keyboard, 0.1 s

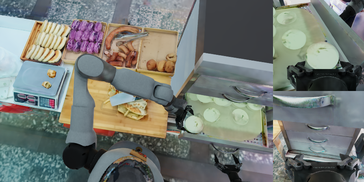R 517 1089 -6, 3 58 82, 100 -1 -3, 102. L 302 969 155, 62 70 -34, -48 -1 -88, 101. Camera 1254, 0 94 34, 100 0 0

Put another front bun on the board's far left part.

L> x13
